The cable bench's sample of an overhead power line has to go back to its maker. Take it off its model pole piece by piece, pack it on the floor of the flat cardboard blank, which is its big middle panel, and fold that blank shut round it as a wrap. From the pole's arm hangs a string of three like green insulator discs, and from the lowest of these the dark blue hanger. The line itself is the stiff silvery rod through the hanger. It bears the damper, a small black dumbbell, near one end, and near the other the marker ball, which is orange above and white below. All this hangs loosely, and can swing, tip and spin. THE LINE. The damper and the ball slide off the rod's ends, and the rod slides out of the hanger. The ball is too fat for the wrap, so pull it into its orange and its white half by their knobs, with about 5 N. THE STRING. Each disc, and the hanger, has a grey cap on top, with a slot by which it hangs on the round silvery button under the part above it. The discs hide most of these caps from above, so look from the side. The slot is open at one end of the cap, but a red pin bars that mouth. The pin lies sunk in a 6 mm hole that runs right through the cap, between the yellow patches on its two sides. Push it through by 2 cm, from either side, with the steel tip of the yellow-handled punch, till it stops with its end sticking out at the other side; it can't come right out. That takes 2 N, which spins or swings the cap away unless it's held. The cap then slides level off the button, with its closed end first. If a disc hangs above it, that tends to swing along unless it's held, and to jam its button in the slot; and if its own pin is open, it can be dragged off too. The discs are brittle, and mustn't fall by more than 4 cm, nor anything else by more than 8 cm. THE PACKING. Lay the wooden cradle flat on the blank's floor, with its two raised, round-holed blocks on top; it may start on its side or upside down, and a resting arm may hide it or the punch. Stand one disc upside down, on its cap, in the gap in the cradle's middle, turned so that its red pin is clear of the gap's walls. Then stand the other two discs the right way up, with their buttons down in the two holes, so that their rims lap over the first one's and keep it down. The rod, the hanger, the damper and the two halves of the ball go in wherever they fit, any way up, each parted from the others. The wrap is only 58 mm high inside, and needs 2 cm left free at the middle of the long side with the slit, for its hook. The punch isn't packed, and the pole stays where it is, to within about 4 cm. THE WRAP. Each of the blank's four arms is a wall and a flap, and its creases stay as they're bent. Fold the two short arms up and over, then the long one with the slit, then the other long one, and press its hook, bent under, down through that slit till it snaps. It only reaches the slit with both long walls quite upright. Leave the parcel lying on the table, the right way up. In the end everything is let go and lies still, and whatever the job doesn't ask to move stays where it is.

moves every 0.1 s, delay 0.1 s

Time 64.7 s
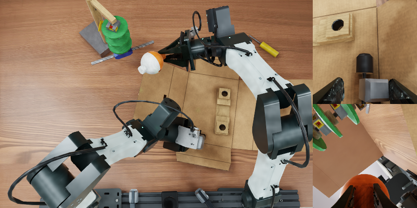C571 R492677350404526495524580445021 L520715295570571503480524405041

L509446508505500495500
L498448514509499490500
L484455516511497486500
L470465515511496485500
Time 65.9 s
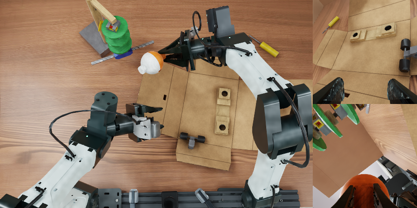C571 R492677350404526495524580445021 L494689307586541529506548413041

L473475513516502491500
L475475515517502493500
L475476518517502494500
L476479519516501495500
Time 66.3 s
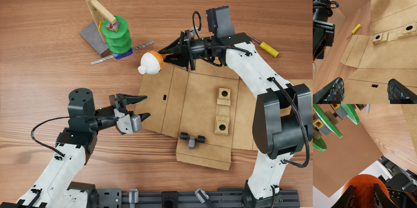C571 R492677350404526495524580445021 L484682314589527538514561422041

L477478522516501495500
L480476522516501496500
L483477521514500497500
L486478520512500498500
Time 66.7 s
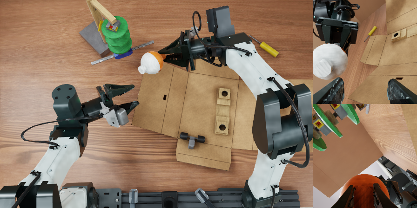C571 R492677350404526495524580445021 L477678320589517542519571432041

L489482515508500498500
L494485515506499498505
L498486516505499498505
L499487517504498499500
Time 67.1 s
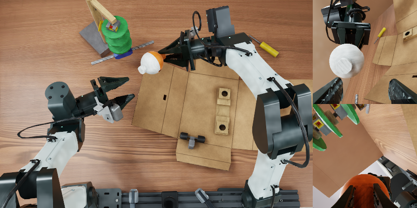C571 R492677350404526495524580445021 L474673324590510543520578441044

L500488516503498499500
L500487516505498499500
L500488516504498499500
L501489516503497499500
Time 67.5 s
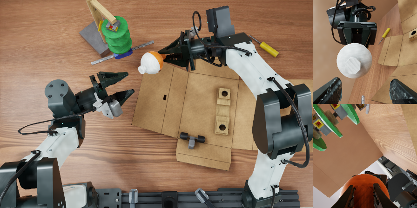C571 R492677350404526495524580445021 L474672327590507544521580444045

L501489515503497499500
L500490513503497500500
L499491512502497500500
L499491510503497500500
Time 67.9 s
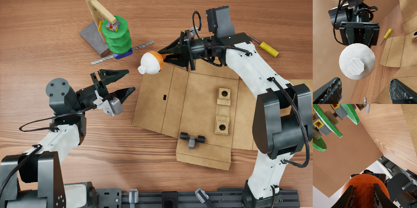C571 R492677350404526495524580445021 L475671329590506543522580444045

L499491510502497500500
L500492510502497500500
L500492510502497500500
L499492509502497500500
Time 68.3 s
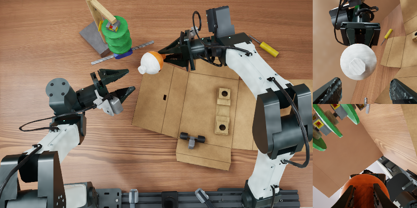C571 R492677350404526495524580445021 L475671329590506544522580444045

L499492509502497501500
L499492509503497501500
L499491509503497501500
L499490509504497501500
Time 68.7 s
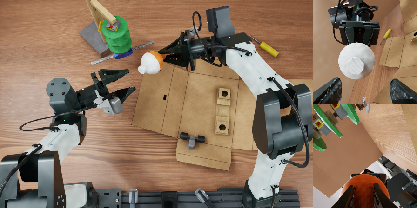C571 R492677350404526495524580445021 L475672329590506544522579443045

L499490509504498501500
L499490509504498501500
L498485513506496501500
L497481518508495501500
L497482517507495501500
L498485514505496501500
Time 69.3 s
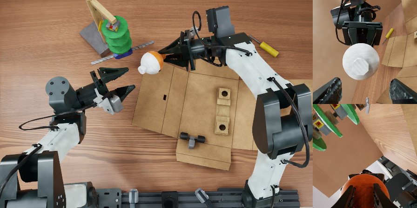C571 R492677350404526495524580445021 L475670330589505544522581445045

L498490511504496501500
L498490510503497501500
L499493508503497501500
L500495505502498501500
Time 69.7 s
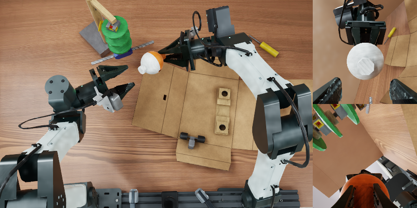C571 R492677350404526495524580445021 L474669331589505545523581446045

L500497503
L500499501501499500500
hold
hold
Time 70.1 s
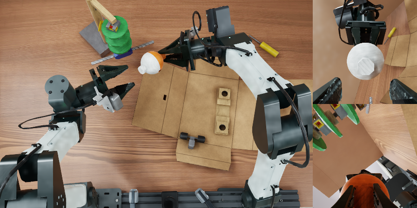C571 R492677350404526495524580445021 L474669331589505545523581446045

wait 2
L500500502
hold
L507501505
L513502508499500500500
L516503511
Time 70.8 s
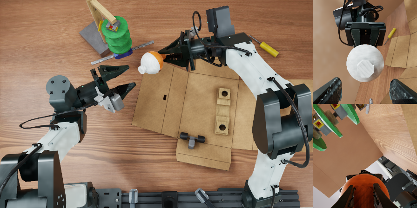C571 R492677350404526495524580445021 L476669331590505544522581446045

L514499513
L511494515502498500500
L506490514504497500500
L505490513504497500500
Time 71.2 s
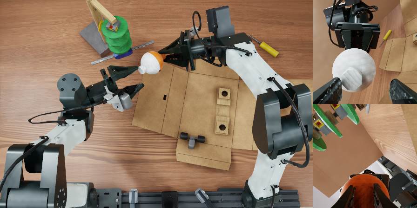C571 R492677350404526495524580445021 L481672332590507543522579443045

L506491512503498500500
L508491513503498500500
R499498498 L510490513503499500500
R497498497 L511490513503499500500
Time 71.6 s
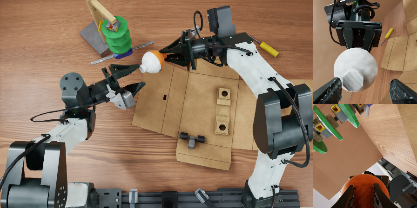C571 R493678351404527497524580445021 L482673333589507544522579443045

R496498496 L509489511504500500500
R494497494500497502490 L508489509504500500500
R493497493500497502490 L507489508504500500500
R493497493500497502490 L506489508504500500500
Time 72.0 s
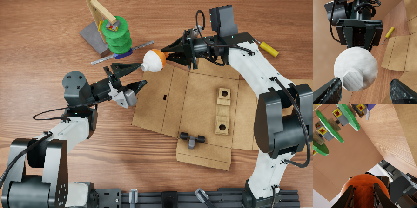C571 R494678352404528499524580445021 L483673335589507545523579443045

R493498492499496502490 L506489507504501500500
R493498491498496502490 L506489506503501500500
R493498492498496502490 L506489506503501500500
R493498492498496502490 L506489507504501500500
R493497492499496502490 L506489507504501500500
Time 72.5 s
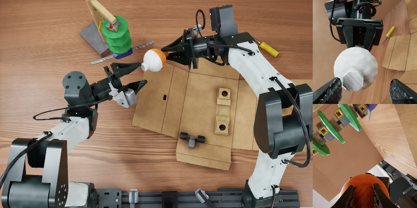C571 R494678353404528499524580445021 L483673335589507546523579443045

R492497492499496502490 L506489506504501500500
R492497492499496502490 L506489506504501500500
R492497492499496502490 L506489507504501500500
R492497492499496502490 L506489506504501500500
R492497492499496502490 L506488506504501500500
R493497492499496502490 L510482508506502500500
R493497492499497502490 L513476510508503499500
R493497493499496502490 L512476510508503499500
R492497492499496502490 L511477509507503499500
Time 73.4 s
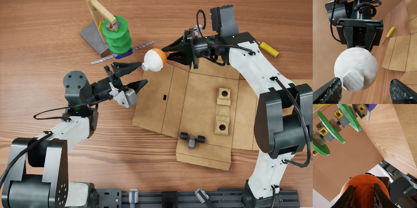C571 R494678353404528499523580444021 L483673335589507545523579444045

R490498491500496502490 L510480508507502500500
R498499500 L503486507504500500500
R503499503 L501492505
R503500502 L500495504501499500500
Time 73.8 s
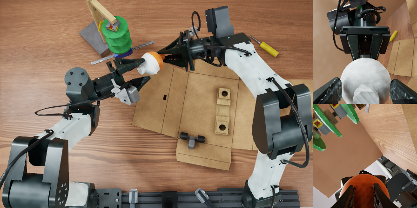C571 R491677350404526495525580445021 L486669336590504543522581446045

R503500502 L499498503
R503500502 L497501502500498500500
R503500502 L496503501499498500500
R503500502 L497503501
R503500502 L498503501
R503500502 L498503501
